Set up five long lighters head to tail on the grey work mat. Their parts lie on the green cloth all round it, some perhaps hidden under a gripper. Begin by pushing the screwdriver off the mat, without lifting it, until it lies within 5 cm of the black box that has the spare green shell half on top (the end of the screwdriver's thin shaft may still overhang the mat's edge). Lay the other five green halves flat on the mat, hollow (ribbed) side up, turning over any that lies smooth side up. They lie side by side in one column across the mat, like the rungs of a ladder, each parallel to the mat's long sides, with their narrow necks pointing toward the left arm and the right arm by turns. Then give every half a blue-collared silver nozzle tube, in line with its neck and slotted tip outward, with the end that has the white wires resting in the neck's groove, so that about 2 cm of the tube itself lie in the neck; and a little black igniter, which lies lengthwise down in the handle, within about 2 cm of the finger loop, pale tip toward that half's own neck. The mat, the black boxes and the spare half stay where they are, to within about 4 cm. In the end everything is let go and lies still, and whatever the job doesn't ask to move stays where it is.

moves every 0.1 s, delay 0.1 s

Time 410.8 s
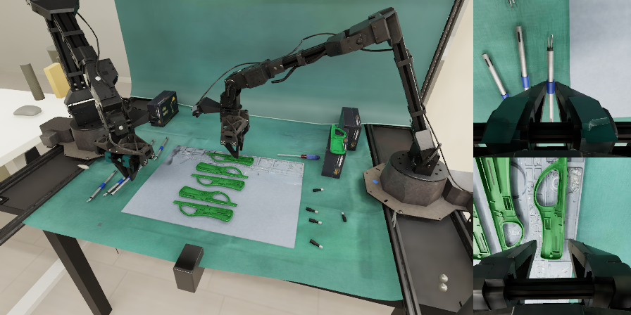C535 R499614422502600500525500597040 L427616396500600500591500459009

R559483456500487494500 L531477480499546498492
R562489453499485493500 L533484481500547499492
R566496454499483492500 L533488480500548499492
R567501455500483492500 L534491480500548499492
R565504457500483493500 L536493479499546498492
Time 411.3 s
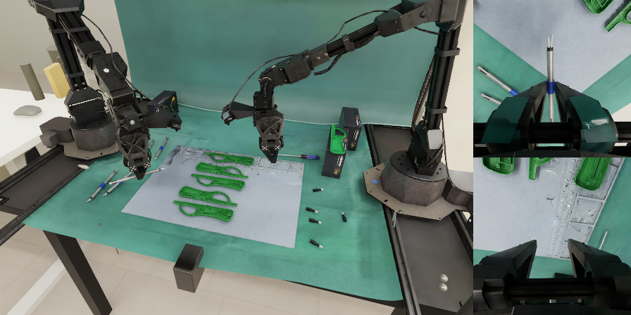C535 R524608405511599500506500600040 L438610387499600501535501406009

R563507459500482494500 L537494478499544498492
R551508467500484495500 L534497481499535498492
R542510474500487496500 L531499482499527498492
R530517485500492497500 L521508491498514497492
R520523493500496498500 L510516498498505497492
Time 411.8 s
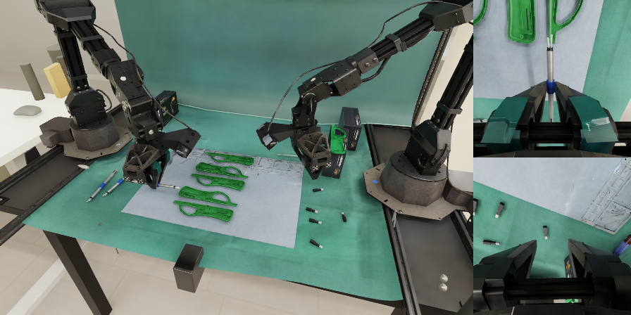C535 R545610389516599503484500599040 L449611379499600501476501403009

R514518498 L506511500
R510511499 L505503501
R508507499500499497500 L505498501
R507506499500499497500 L505497501
R507506499500499497500 L505497501
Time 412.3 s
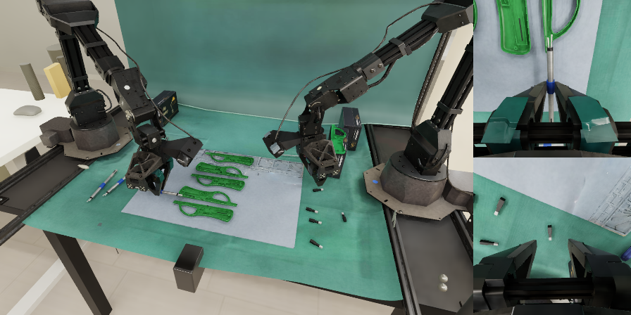C535 R547614388516599503482500598040 L450615378500600500473500404009

R505504499 L504497501
R503503499 L504497501
R502502499 L504497500
L502497500
L501497499
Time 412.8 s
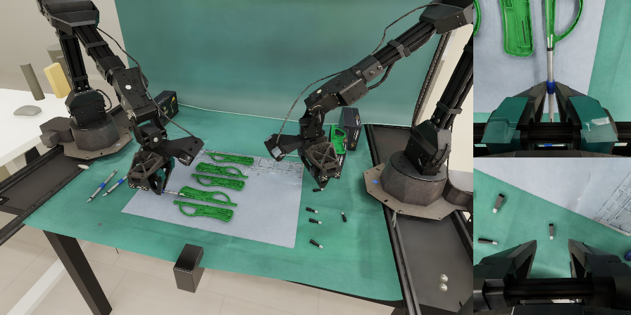C535 R549615388518598503481500598040 L451615379501600500473500404009

L501497498
L501497498
L500498499
hold
L501497499
L501498498
L501498499
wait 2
R501509500500500500485 L501508499
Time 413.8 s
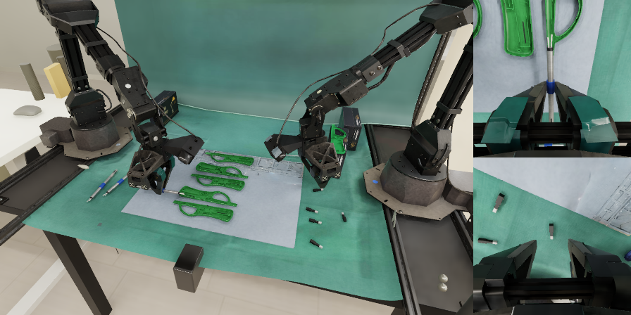C535 R549615388518598503481500598040 L451615379501600500473500404009

R502518499501500500485 L501518500
R502521500501501500492 L501522500
R501518500 L499524503
R501511501 L496519504502500503492
R500505500 L495514505503500503492
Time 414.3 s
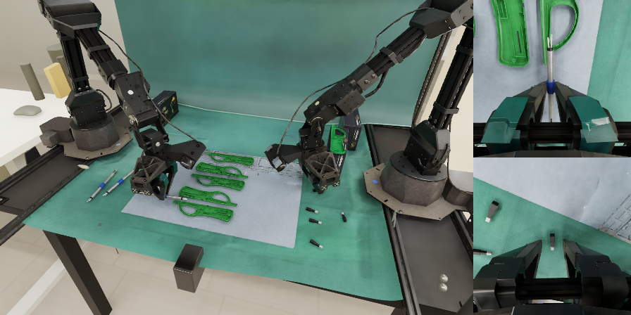C535 R549622388518598504480500598026 L453619377504600498473499404009

L496511505502500503492
L496509504
L495509504502500502492
L496508505
L497506504
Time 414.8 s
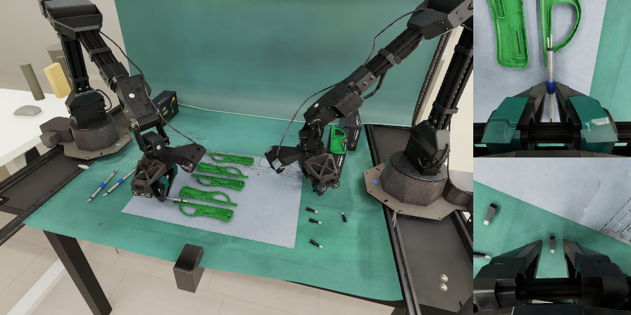C535 R549623388518598504481500598026 L452620378502600499473500404009

L498504503
L499503502
hold
hold
hold
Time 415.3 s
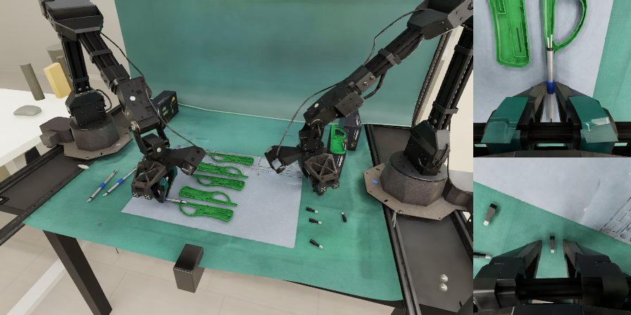C535 R549623388518598504481500598026 L452622378501600500473500404009

hold
hold
R500500500500500500474 L500499500500500500520
R501500500499500500474 L500500500500500500520
R500500500500500500488 L501500500500499500514
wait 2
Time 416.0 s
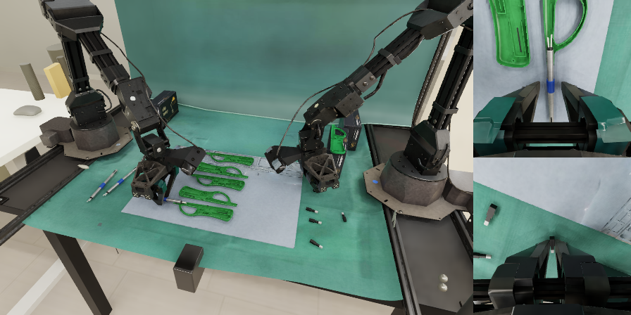C535 R549623388518598504482500598005 L452622378501600500473500404027

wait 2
R499492501 L501490499499500499500
R498482500500500502496 L502480498
R487474498499491503496 L495470501499510499500
R474469495498482504496 L489463503498519498500
R459472489496467504496 L478467509498534498500
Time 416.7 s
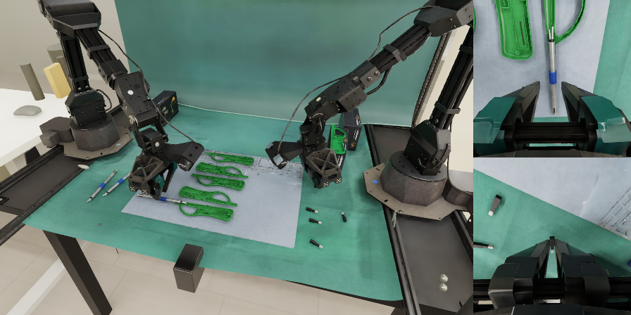C535 R549618388518598504475500597005 L450617380501600501467501406027

R450475487495455505496 L466474513499546499500
R447482486495449505496 L461484515500552500500
R448486486495448505496 L459490514501554500500
R450489486496448505496 L460495515501553500500
R451491487497448505496 L460499516500553501500
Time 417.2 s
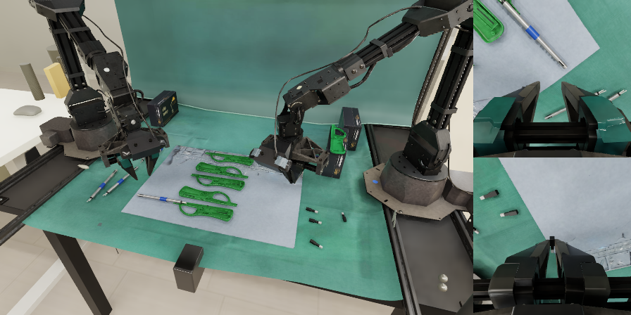C535 R530611382510599506416505555005 L437609387501600500412501452027

R451492487498448505496 L461501515500552501500
R451491487499448505496 L461503516499551500500
R450491487500448506496 L464506513499542500500
R450492487500448506496 L469507511499533500500
R449493486501447506496 L479513508500518500500
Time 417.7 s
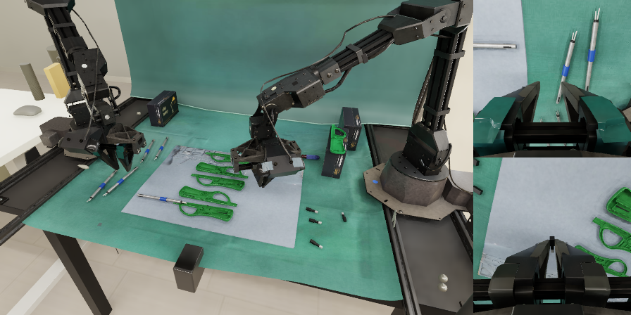C535 R511610377500600507404502473005 L421610394501600500403501526027

R447493485502448506496 L486520507500508501500
R444493484503450507496 L493515503500503501500
R443494484504451507496 L495508501
R448495485504460506496 L496505501
R454496487503468505496 L496504501
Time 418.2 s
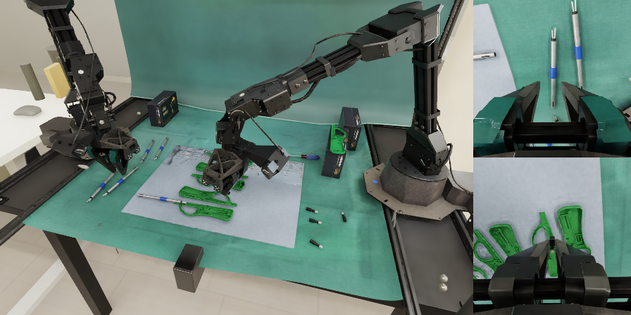C535 R490611371489599506454500411005 L417614397501600500407501536027

R472504492502483504496 L496503500
R487510496501494504496 L496503500
R493506498500498503496 L497502499
R496499499 L498501499
R499495499
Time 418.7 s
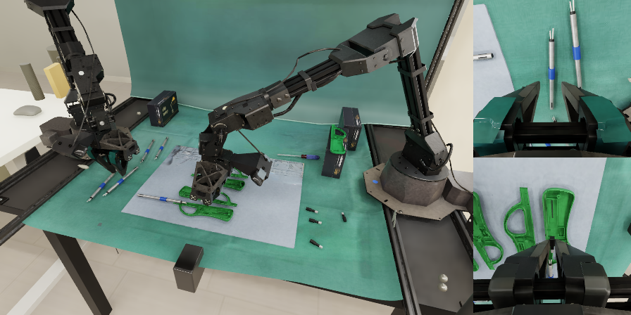C535 R481616369485599506473501404005 L417615397500600500407500536027

R498493499
R498492500
R498493500
R499494500
R498494499
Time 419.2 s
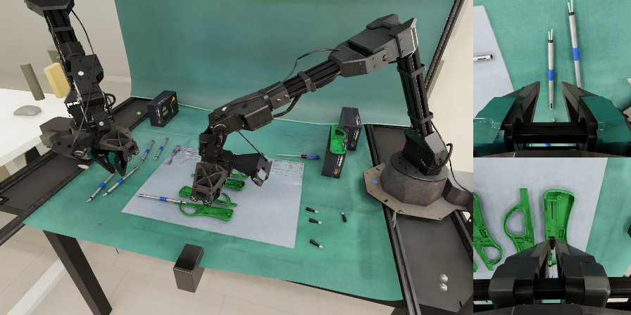C535 R481616369485599505474501403005 L416615397500600500407500537027

R498494500
R499495500
R499496499
R499498499
R499498499
hold
